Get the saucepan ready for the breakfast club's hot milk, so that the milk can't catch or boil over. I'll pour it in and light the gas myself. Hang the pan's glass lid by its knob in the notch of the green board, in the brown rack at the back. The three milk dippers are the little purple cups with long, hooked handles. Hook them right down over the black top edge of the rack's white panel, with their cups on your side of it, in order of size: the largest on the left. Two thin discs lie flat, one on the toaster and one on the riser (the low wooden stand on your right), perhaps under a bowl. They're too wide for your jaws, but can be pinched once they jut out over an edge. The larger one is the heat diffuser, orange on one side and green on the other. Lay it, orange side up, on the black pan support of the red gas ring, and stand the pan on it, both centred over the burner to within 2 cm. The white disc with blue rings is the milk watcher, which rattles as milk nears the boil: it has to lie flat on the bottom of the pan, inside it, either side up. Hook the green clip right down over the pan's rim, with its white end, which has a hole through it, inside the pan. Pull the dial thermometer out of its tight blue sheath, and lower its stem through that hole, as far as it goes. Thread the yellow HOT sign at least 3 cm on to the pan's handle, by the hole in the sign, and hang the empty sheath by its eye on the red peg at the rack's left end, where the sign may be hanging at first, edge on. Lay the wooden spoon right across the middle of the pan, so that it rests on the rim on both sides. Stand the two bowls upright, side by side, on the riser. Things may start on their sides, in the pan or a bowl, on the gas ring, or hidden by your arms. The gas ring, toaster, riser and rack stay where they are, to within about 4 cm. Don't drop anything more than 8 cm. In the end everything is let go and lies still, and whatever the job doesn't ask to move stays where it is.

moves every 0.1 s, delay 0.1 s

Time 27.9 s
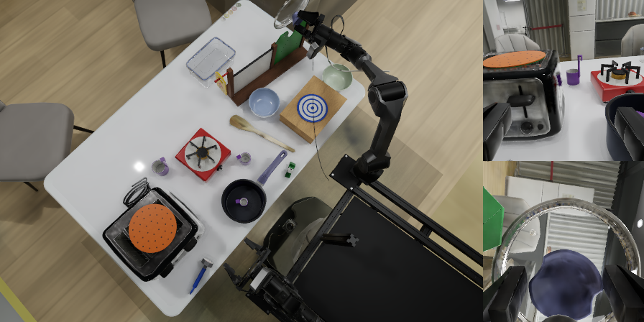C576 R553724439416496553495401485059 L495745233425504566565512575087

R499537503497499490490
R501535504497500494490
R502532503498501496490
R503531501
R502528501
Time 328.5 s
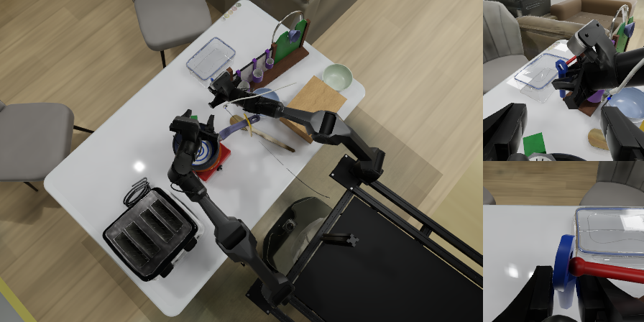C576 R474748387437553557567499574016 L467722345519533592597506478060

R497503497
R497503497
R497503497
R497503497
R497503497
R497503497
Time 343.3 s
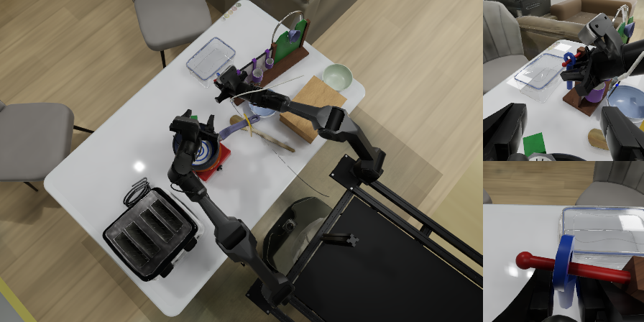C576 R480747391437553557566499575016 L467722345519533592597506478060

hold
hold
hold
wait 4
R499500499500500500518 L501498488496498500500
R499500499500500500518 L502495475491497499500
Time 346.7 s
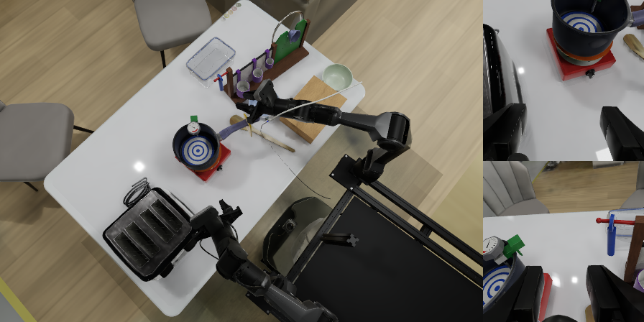C576 R501722356417543535547522585032 L477725265468572562585494552060

R502510460500488502500 L485524468493486503500
R505512455500487502500 L486525462493484504500
R500511464499489502500 L484523471493487503500
R502515466499491502500 L486520471494488504500
R504520465499491501500 L489517469495488505500
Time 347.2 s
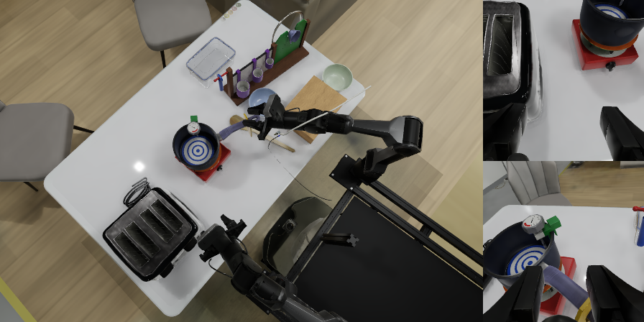C576 R506721340411540522532521592032 L479728252454570555576498565060

R508524461498491501500 L491515463496486506500
R503522469498493501500 L488515472495488505500
R504529476496495500500 L487514473495488505500
R506538480495497498500 L488514471496488506500
R510546479494498496500 L490513467496487507500
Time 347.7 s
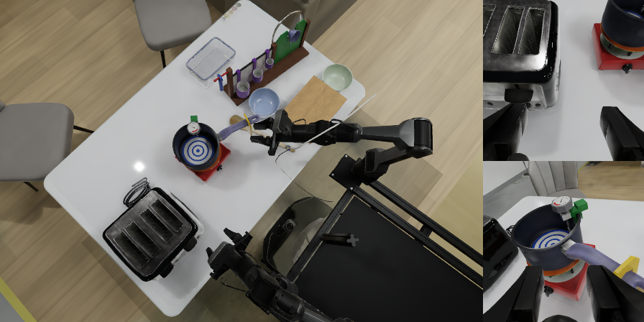C576 R512726328409540513524522595032 L483728241441563550565501576060

R506541483494498496500 L488513473496489506500
R506543490495501495500 L487512474496489506500
R506547496496503494500 L488512472496488507500
R508554500496505493500 L489511469496486508500
R505548500496505493500 L487511474495488506500
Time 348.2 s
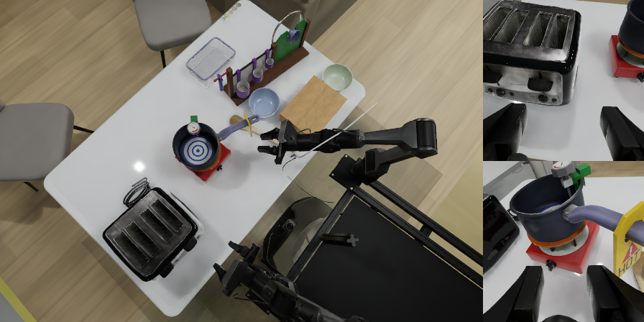C576 R519739325412546512525525593032 L488728230428552545554503584060

R506549505498507492500 L483510484494492503500
R506553510500509490500 L480509492493495501500
R509561513501511488500 L479509495492496500500
R508555512501509488500 L478509495492497499500
R510554516503510487500 L479509496492497499500
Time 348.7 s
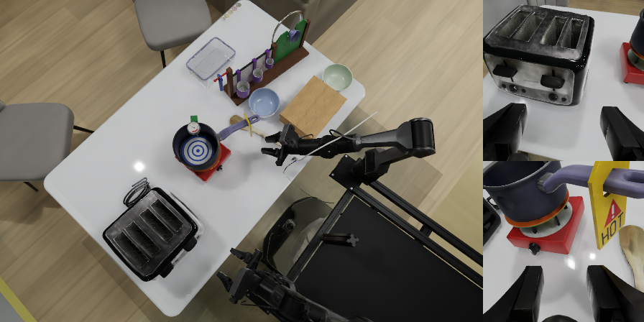C576 R523751327416551520536524590032 L488728227424549542549503587060

R511555520506511486500 L479509497492498499500
R512556521507511485500 L482509498493498498500
R513554522508512484500 L485510499493499497500
R513550520508511484500 L490509499495499497500
R512546519507509485500 L494506500497500498500
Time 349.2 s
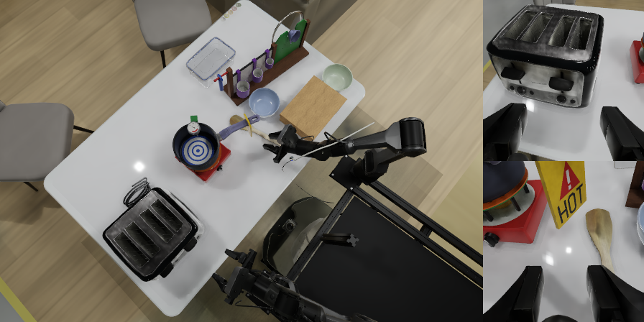C576 R527761336426557536551513585032 L484730226423552537547508588060

R510540513505506487500 L498502501
R509537509505505488500
R509536508504505488500
R509535508504504488500
R508533506504503488500
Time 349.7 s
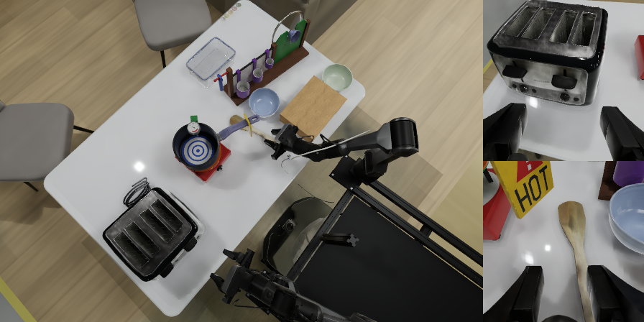C576 R529766341434559546559504581032 L483730226423553536548509587060

R507531505504503489500
R506530505503503489500
R506529505503503490500
R505528503503502490500
R504526501502501491500
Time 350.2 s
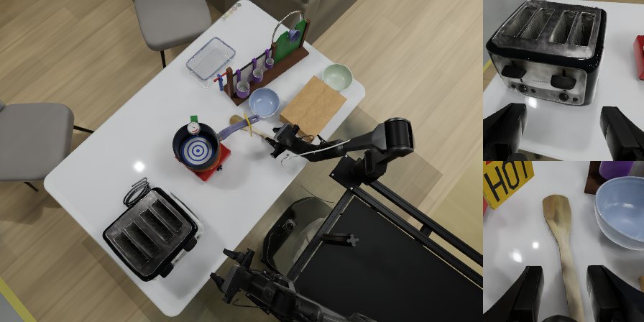C576 R531769344439561551563498578032 L483730226423552537548509587060

R503524499501500492500
R503523498501499492500
R503523497501499492500
R503523497501499492500
R503519498500499494500
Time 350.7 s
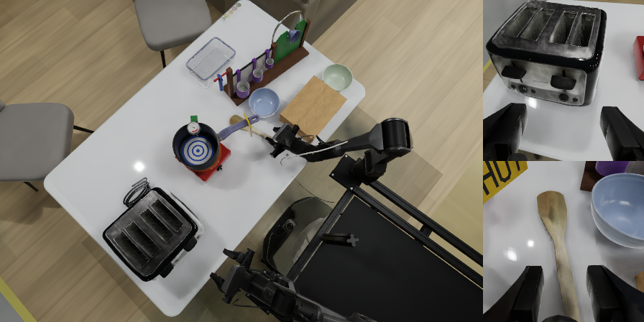C576 R531772344442563552563494577032 L483730226423552537548509587060

R502512499500499497500
R501506499
R501503499
R501502499
R502502500
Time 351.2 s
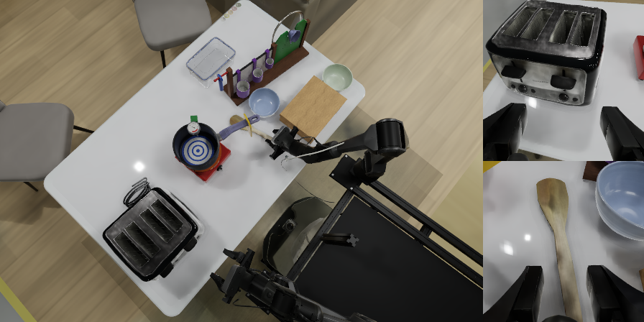C576 R531775344443564552562492578032 L483730226423553537548509587060

R502501500
R501501500
hold
hold
hold
R494505505500501500511
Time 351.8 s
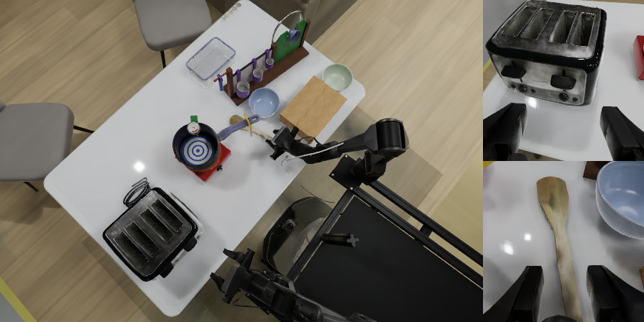C576 R532775344443564551562492578032 L483730226423553537548509587060

R488511511500501500511
R482515517500501501506
R479513518
R483508513
R485505511500500503500
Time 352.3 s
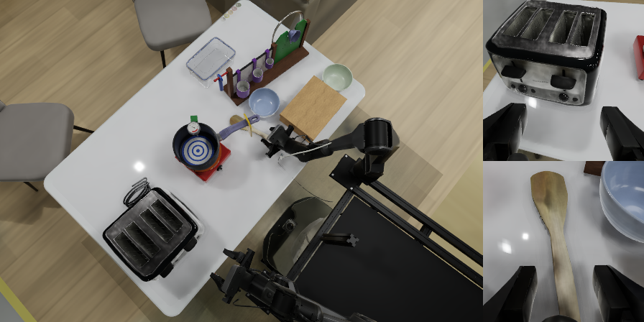C576 R528781348444565552562491578043 L483730226423553537548509587060

R486503511500501503500
R488501510500501503500
R489500510501501503500
R490499509501501503500
R490498510501502503500
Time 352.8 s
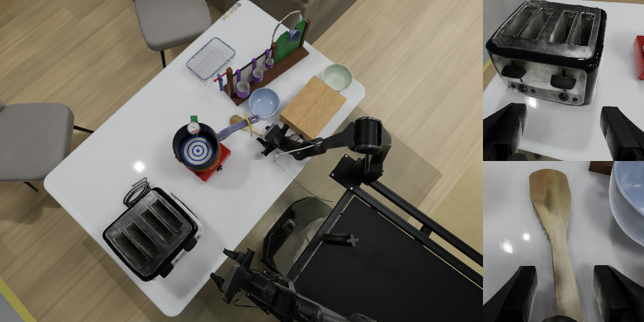C576 R524786351443565551561492579043 L483730226423553537548509587060

R490496510501502503500
R493495509501502503500
R496495507
R498496506
R498496505500502501500
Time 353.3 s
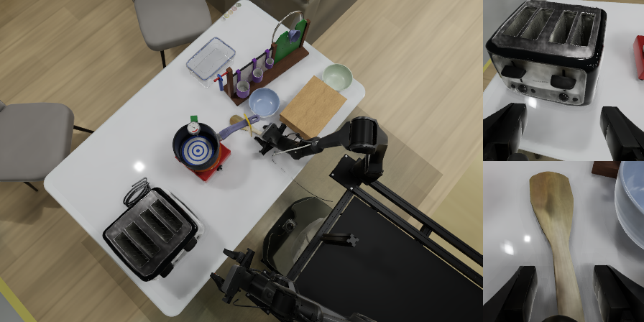C576 R522786352443564551562492578043 L483730226423553537548509587060

R499496505
R499497505
R499497505
R500498504
R500498503500501500500
R500499502
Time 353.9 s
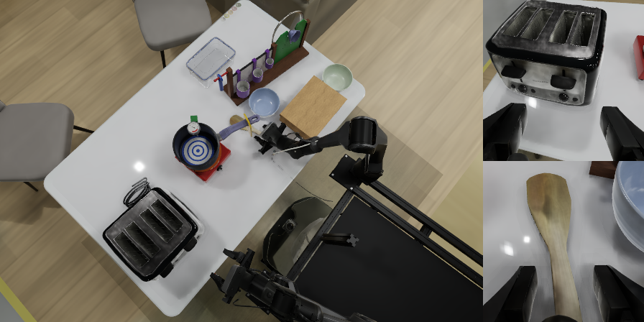C576 R521786353443564552563493578043 L483730226423553537548509587060

hold
R500500500
hold
R500501500500499500500
hold
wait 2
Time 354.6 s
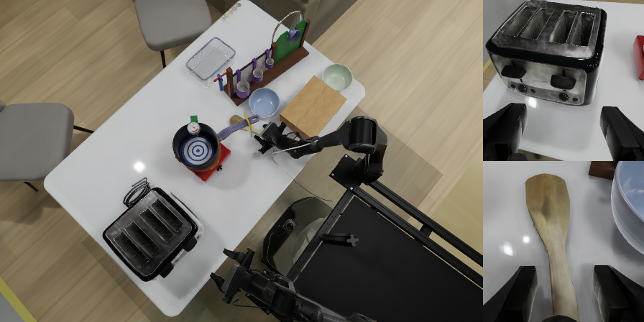C576 R521786353443564552562492578043 L483730226423553537548509587060

hold
hold
hold
hold
hold
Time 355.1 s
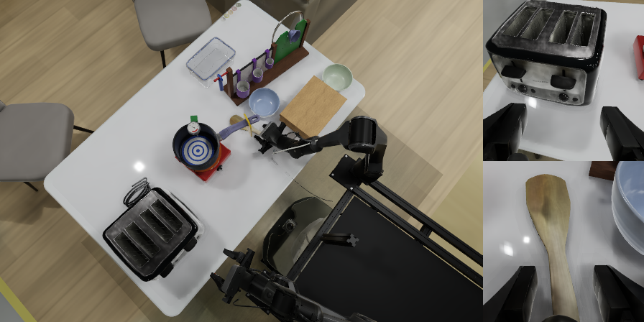C576 R521786353443563552562492578043 L483730226423553537548509587060

hold
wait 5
R501501499500500499460
R501501499500500499460
R500501500500500499471
R500500500500500500484
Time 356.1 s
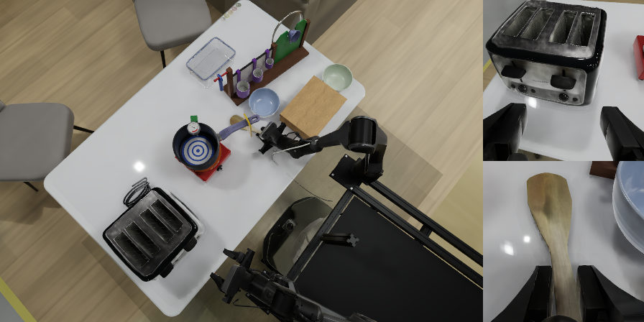C576 R521786353443564551562492578016 L483730226423553537548509587060

R500500500500500500484
R500500500500501500484
hold
hold
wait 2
R500490500
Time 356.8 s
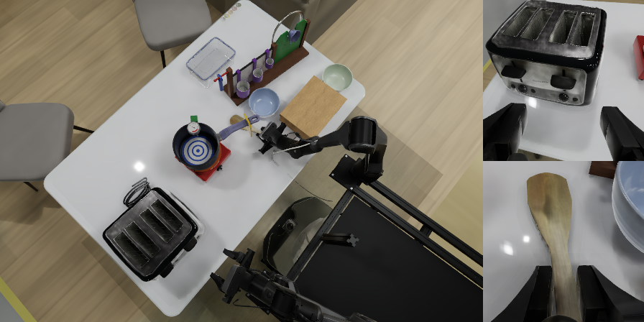C576 R521786353443564552562492578016 L483730226423553537548509587060

R500481501
R501475495498497500490
R499470489497495501490
R501472477494491502490
R505477466491488501490
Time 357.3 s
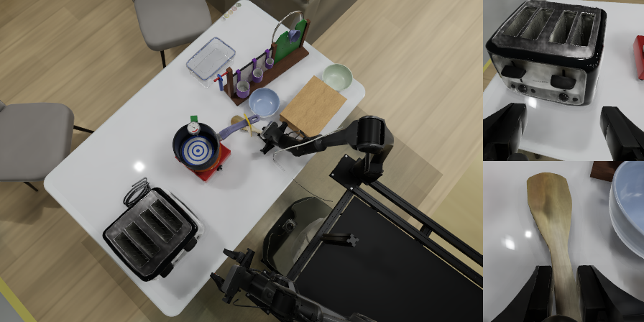C576 R523781351443567548560493580016 L483730226423553537548509587060

R505484468491490501490
R506485465490487501490
R507484462489485502490
R507485464490486502490
R505483464492485502490
